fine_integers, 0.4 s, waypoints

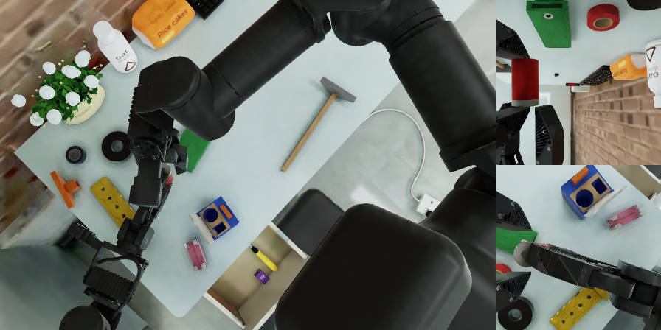R 424 51 184, -4 18 -98, 78 62 8, 52. L 410 67 152, 34 -92 -16, 4 -16 99, 61. Camera 199 22 998, 11 -12 -99, -73 -69 0
42360,5070,18366,-13026,-27282,-2201,5217,40971,6725,15200,17170,2971,2727,6086

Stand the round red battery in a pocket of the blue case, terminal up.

42235,5217,17254,-13008,-27188,-2168,1266,40973,6728,15185,17162,2968,2735,1979
